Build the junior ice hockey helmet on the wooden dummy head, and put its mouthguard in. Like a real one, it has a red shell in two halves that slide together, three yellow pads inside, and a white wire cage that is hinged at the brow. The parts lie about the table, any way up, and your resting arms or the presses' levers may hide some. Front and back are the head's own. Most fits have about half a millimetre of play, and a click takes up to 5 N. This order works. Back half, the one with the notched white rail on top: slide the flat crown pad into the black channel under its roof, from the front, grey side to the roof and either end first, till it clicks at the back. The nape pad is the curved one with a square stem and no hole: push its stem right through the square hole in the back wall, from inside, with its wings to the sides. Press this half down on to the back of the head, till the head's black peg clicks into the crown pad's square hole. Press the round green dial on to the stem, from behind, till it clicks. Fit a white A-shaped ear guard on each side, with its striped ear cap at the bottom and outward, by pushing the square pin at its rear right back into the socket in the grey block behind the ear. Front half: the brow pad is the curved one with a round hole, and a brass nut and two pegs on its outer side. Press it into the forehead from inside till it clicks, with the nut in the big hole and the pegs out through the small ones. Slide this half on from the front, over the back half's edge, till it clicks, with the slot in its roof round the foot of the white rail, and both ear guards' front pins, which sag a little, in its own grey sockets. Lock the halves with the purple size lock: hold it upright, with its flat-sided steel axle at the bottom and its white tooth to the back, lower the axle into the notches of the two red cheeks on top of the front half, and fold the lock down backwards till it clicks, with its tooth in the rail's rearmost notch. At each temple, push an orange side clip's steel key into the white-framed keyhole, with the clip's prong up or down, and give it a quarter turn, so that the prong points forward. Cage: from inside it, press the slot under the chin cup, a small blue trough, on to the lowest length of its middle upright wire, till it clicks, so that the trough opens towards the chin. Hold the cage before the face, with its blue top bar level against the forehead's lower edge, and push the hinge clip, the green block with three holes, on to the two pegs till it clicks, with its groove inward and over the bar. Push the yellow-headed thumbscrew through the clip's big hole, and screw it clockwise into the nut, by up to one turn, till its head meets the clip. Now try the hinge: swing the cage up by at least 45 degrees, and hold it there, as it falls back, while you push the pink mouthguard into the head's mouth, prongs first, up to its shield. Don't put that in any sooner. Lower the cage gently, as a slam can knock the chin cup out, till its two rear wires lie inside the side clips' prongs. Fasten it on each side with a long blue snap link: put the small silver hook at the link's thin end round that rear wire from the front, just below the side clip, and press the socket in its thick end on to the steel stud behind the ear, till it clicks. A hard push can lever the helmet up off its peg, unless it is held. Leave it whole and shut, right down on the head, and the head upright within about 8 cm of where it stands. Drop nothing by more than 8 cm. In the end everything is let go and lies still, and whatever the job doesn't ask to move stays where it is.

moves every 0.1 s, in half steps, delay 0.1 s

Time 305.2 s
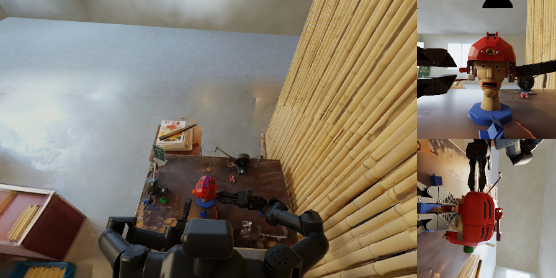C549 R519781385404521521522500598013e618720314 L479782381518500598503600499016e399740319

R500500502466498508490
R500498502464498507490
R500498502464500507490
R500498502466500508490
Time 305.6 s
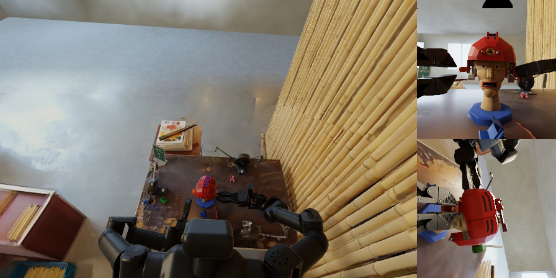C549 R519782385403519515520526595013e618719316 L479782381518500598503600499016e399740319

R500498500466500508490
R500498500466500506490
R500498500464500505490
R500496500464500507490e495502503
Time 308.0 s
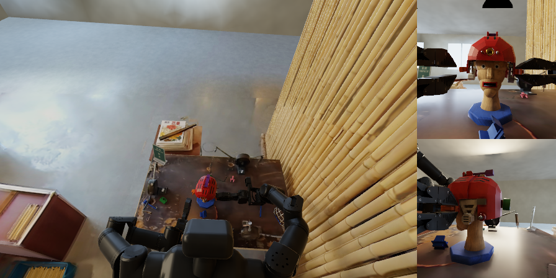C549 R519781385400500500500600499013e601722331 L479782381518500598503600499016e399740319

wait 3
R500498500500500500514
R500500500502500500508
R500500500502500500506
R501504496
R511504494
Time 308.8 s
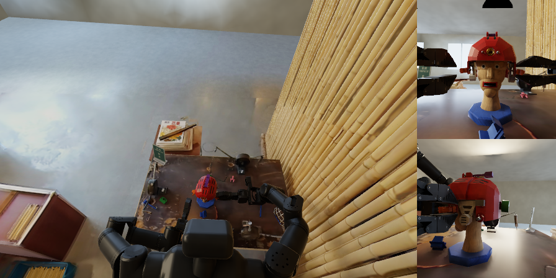C549 R519780386400500500500600500020e601721331 L479782381518500598503600499016e399740319

R522504494
R533506498
R537506497
R525506497
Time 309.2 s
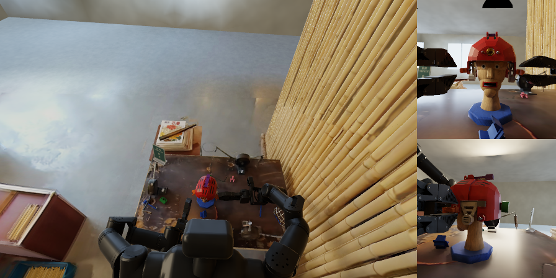C549 R523780385400499500499600500020e601721331 L479782381518500598503600499016e399740319

R523506498
R523504496
R523504496
R521504496
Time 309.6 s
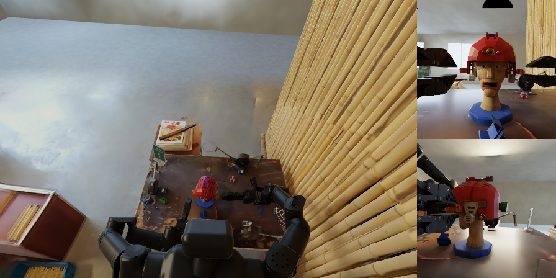C549 R528780385400499500499600500020e602721331 L479782381518500598503600499016e399740319

R521506498
R519506498
R515504497
R515504497
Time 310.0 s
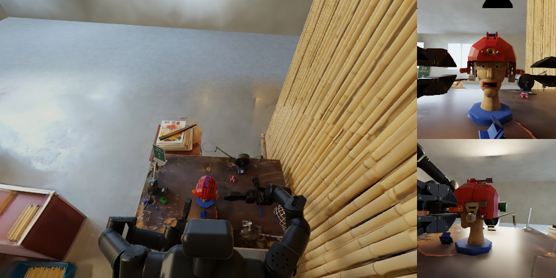C549 R531780385400500500500600500020e602720331 L479782381518500598503600499016e399740319

R513504496
R507506497
R501504496
R501504496
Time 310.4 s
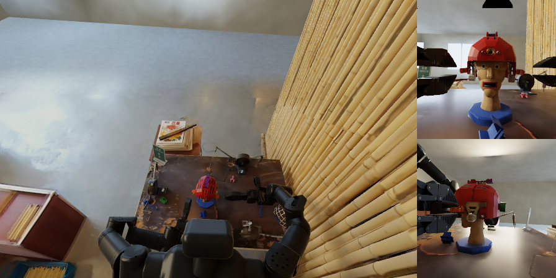C549 R533781385400500500500600500020e602720331 L479782381518500598503600499016e399740319

R501504496
R501504496
R501504496
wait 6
R511492498503494494500 L503504496490502498500
R522484494506486489500 L505506495480504496500
R533474498511478484531 L511504494473506493529
R537476497512474480531 L514506492469506492529
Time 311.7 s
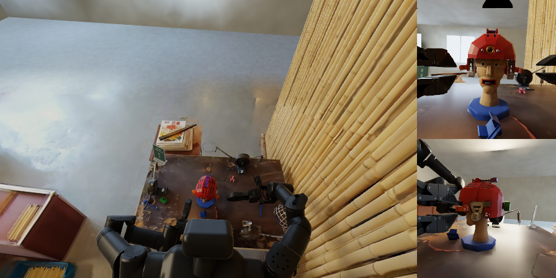C549 R536780383400506492506600502023e602717332 L480784380520510598504599489019e397737320

R539478497514472478524 L514504491467508490522
R540480495514472478509 L514502492467508490508
R540482495514472478500 L511502494467508492500
R538484495514472478500 L514502492467508490500
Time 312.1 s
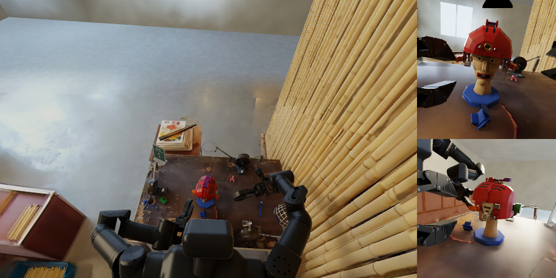C549 R545777381406523474520597514050e601709336 L482786377526533591509593464043e392729322

R538486495514472478500 L511502494467508490500
R538488493514472478500 L511504494465508491500
R538488493514472478500 L511504496467506492500
R538488493512470480500 L513500496469506490500
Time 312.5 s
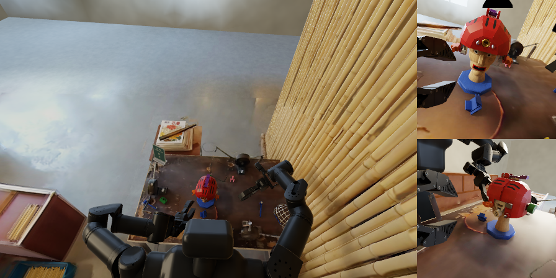C549 R554776379418541459532591528051e600701338 L485789375534554577512579440044e387719322

R540490494512470480500 L511504496467506492500
R538494493514472478500 L508504500467506492500
R540492492514472478500 L510502502469506490500
R542492492514470478500 L508504500467506492500
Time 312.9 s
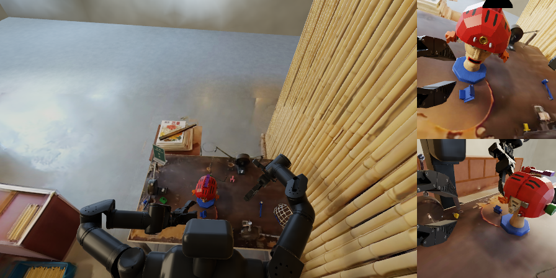C549 R562776377436557448538582543051e600694339 L488791372542569559513560421044e384713322

R542494494512470478500 L509506498467506492500
R540494494512472478500 L508504502467506492500
R540496492514472478500 L509508498467506492500
R540496492514470480500 L510506500467506492500
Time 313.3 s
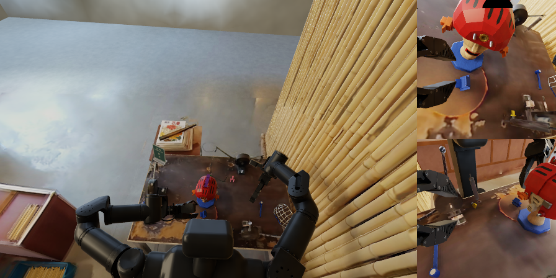C549 R572776375458571443540571559051e601687339 L490793370549579537511537408044e384710322

R542496492512472480500 L511508496467506492500
R540496492512472478500 L510506500467506492500
R540496492512472478500 L511508498467506492500
R540498492512470478500 L510508500467506492500
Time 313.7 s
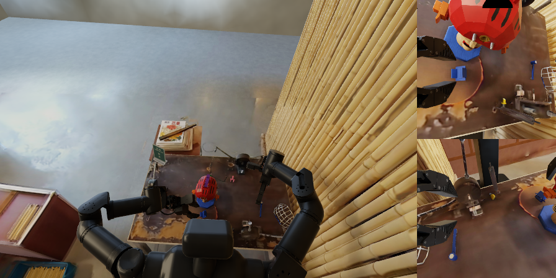C549 R581776373482581444537558573051e603680337 L493794367556582513507511401044e386710325

R542500492512472478500 L506506503481502494500
R543500490512472478500 L501502506
R543500490512472478500
R541500490512472478500
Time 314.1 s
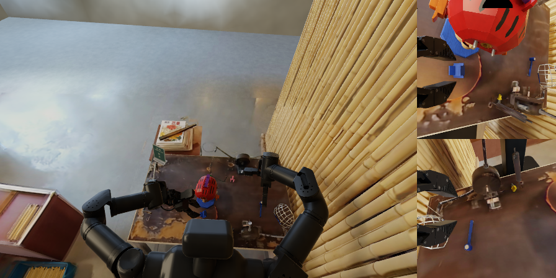C549 R590777372507587451529545584051e605674334 L493795368559581503506500400044e388711327

R542500492512472478500
R543502490512470480500
R543504490512470478500
R541504488510472478500
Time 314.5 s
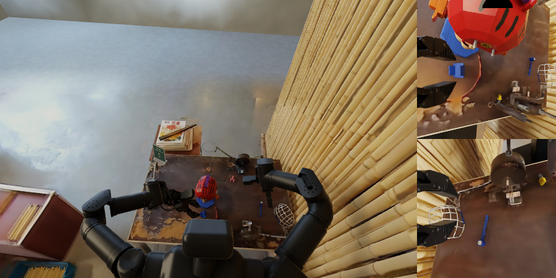C549 R599778370530588463516533593051e606670332 L493795368559581503506499400044e388711327

R541504490510472478500
R541506490512472478500e508494489
R541508490512472478500e508498491
R540512485510472480500
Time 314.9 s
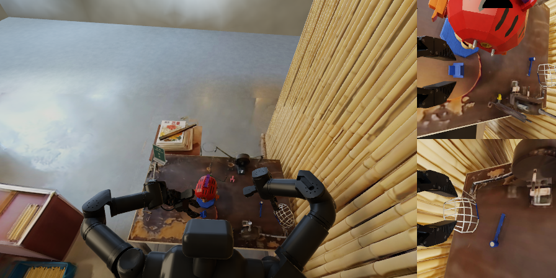C549 R608779369551584480501522597051e607667330 L494795367559581503506499400044e388711327

R539512487510474480500
R535512488508476481500
R527510489505482485500
R520510490504486489500
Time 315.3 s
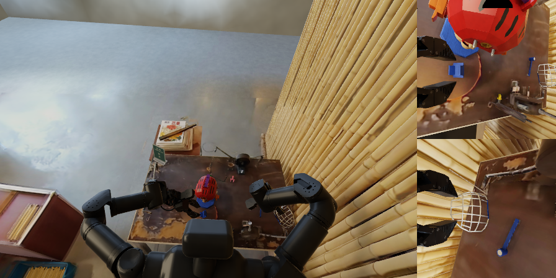C549 R616781368564577497487516598051e607667331 L494795367559581503506499400044e388711327

R515510495504490491500
R513510494502492492500
R511510496501492494500
R511510496503492494500
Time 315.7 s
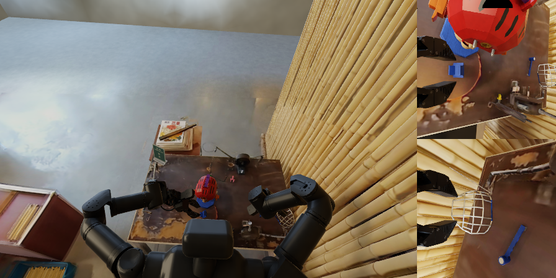C549 R619783367568573504480514597051e605669332 L494795367559581503506499400044e388711327

R511508496503492493500
R509508494501492494500
R505506497
hold
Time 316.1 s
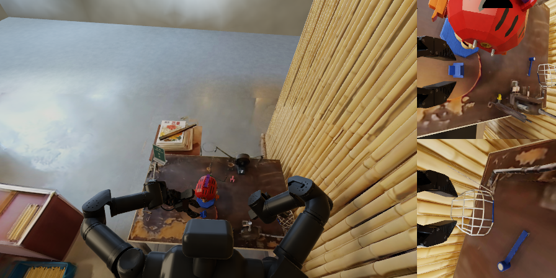C549 R621785367571570509476513596051e605671333 L494795367559581503506499400044e388711327

hold
hold
R506506501508494500500 L512518500
R512512500512490500500 L520530502
R514518489508492502500 L520534500
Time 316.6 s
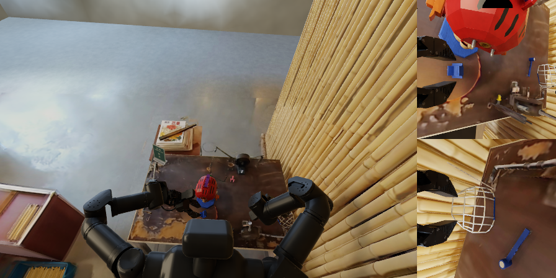C549 R622785368571569514472509596051e606672333 L495797368559581503506499400044e389712328

R512512492508494502500 L514526501
R511512494 L512522500
R513516496 L510520502
R512514502 L508518502
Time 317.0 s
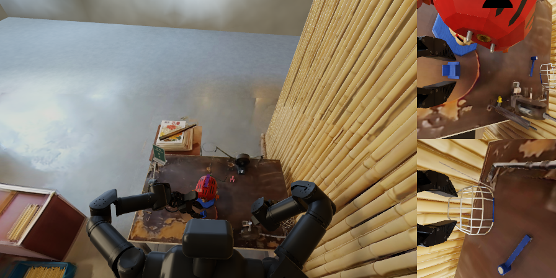C549 R624788367569569520469504595051e609674331 L498802368559581503506499400044e392714330

R512512502 L508514502
R508508502 L506510501
R510508500 L506512501
R510510502 L506514501
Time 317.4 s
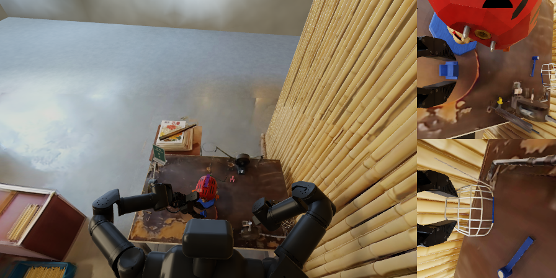C549 R626790367569569520469504595051e609676331 L500804368559581503506499400044e393716331

R510508500 L506512499
R504504501 L502506500
hold
R500500500500500502460 L500502502502500500460
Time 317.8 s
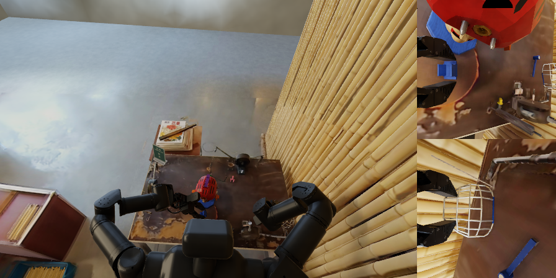C549 R627791368569569520469504595051e610677331 L501805368559581503506499400044e394717332

R500500500500500502460 L500502502502500500460
R500500500500500500460 L498504500500502502466
R500500500500500500460 L498502500500502502475
R498500500500500500460 L498502500500500500475
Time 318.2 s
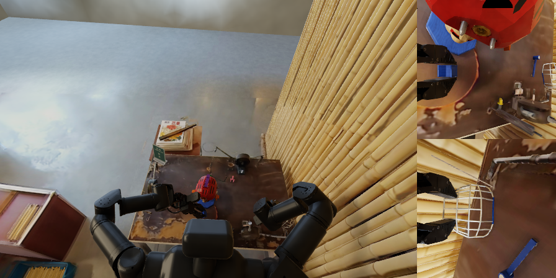C549 R627791368569569520469504595045e610676331 L501805368559581503505500400025e394717332

L498502500500500500475
hold
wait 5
R500488500 L494492499
R500476500 L488480500
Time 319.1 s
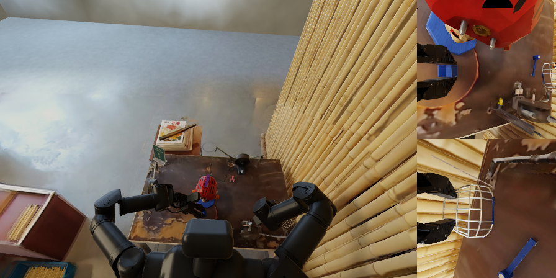C549 R627791367569570520469504595045e610675330 L501805368559581503505500400025e394716332

R504450501 L478456500
R504432501 L475432501
R485432515499502506490 L478436508496498491490
R468442526498502512490 L484448509491498486490
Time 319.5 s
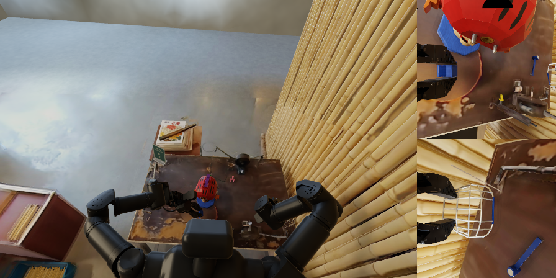C549 R626782367568571518469505595045e610667327 L495798367558581501506498400025e390712329

R458444537501502516490 L479458512487496483490
R454444536500502518490 L479456514485496483490
R452444538500504518490 L477458514485496483490
R472462527502502511490 L488472512492498488490
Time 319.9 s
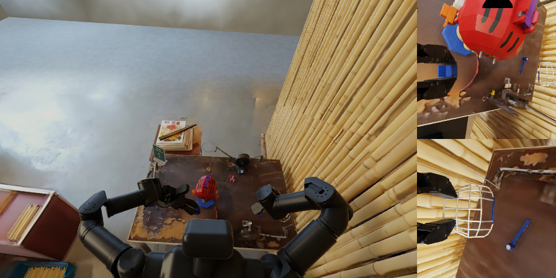C549 R617772372560579515470505595045e611657321 L490790368567574493506486401025e386710325

R468464526502500513490 L486472511492498488490
R457460522499502518490 L482462507487498485490
R448448537502502521490e525496466 L475458513487496483490
R466464526502500513490e523506478 L488472512494498489490
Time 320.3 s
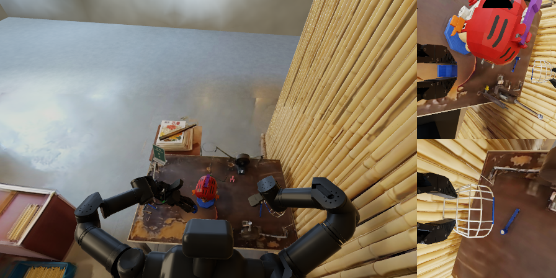C549 R609765376551585513471503596045e613653316 L486784369573567488506476403025e384709322

R465470522501498515490 L486472509492496490490
R451466521500498518490 L482462507487498485490
R443454530502500521490 L475458513485496483490
R463470521501500515490 L486474511492496488490
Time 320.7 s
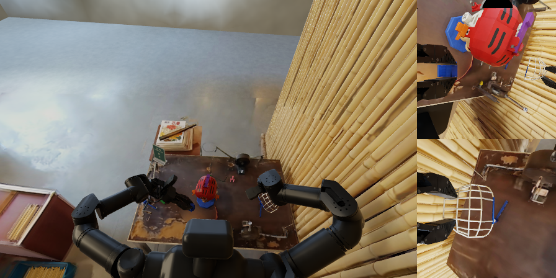C549 R600759380541590513470500595045e616654312 L482779369578560483505466406025e382709320

R462472519503498515490 L486472511492498488490
R448472516500498520490 L482462509487498485490
R436462524502498523490 L475458513487496483490
R462474519503498515490e511514496 L486472509494496489490
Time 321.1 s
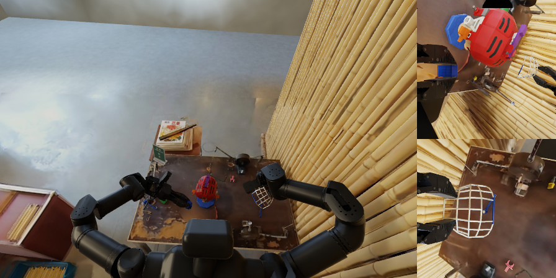C549 R590753383528595513469496595045e618655310 L478773370584551479503457410025e382709319

R459482512503498515490e513518496 L486474511492496490490
R441484509500498520490 L482462509487498485490
R430476515501496525490 L475460513487496483490
R457482512503496517490 L484474509492498488490
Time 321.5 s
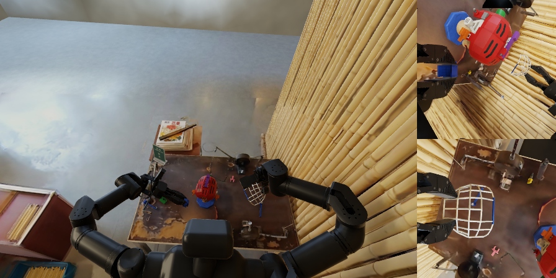C549 R579749385516598514468491594045e619657310 L474767371588541476501449414025e381709319

R458488508503496515490 L484474509492498490490
R440490507502496521490 L482462509489498486490
R427488508502496523490 L475458512487496483490
R456492506501498515490 L484474509492496490490
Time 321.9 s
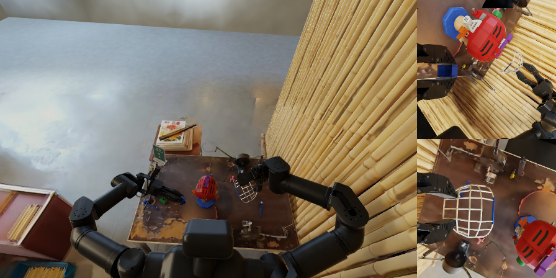C549 R567747386502599516466486593045e620659310 L470762372591531474497442419025e381709318

R455496501503498515490e507522505 L484474509492498490490
R437498500504498519490e509528508 L480462508487498485490
R423498497504496523490 L475460513485496483490
R451500499501496515490 L484474509492498490490
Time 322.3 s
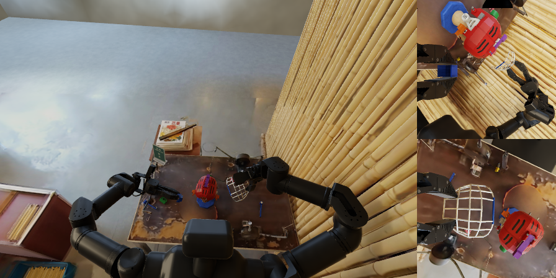C549 R556746387489598518467479592045e620662312 L465756373594520473493434425025e381709318

R456502496502496513490 L497490506
R440502494505498517490 L504492503
R426502492504496521490 L503492505
R454502495502498513490 L503492505
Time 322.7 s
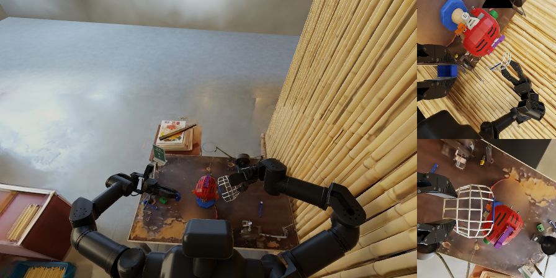C549 R544746386477595520468473591045e620664314 L464755374595518473492432427025e381709318

R454504493504498513490 L502492502
R439504490507498518490e502524511 L502494502
R428506484506496520490e502528513 L502496500
R455504489502498513490
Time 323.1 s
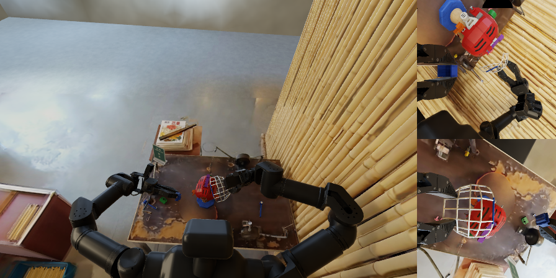C549 R532746384466591523470466589045e620667315 L464754374595517473492433427025e381709319

R456504487504498513490
R439502488509498518490
R427508478508496520490
R454506485504496513490
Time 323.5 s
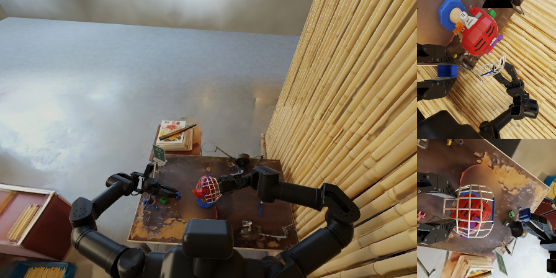C549 R521747382455585527473459587045e620670317 L464754374595517473491433426025e381709319

R455506481504494513490
R442504483511496518490
R434510475510494522490e502540513
R433512469510492524490e504548511
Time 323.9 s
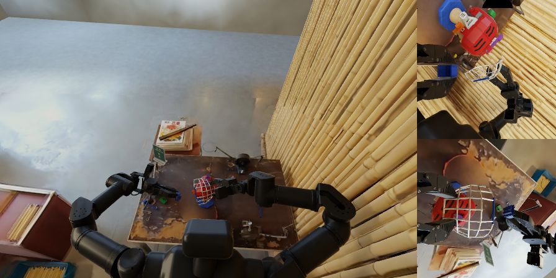C549 R509747379444577530476450583045e620674319 L464754374595517473491433426025e381709319

R432512471511492527490
R450510474508494520490
R458514474508492520490
R456510475510492524490
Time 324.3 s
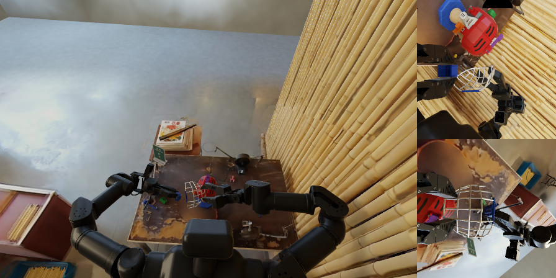C549 R497748374431564533481440577045e620682321 L464754374595517473491433426025e381709319

R468518475504494519490
R475514483505494517490
R478512488507494518490
R482514488505496517490e502538498
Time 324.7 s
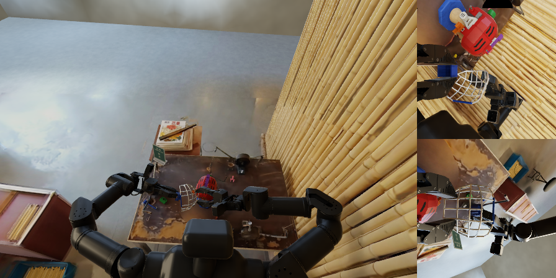C549 R490749370420551532486432573045e620688322 L464754374595517473491433426025e381709319

R486514489504498513490e500534498
R493508495502498509490
R493504497502498511490
R492506498503498515490
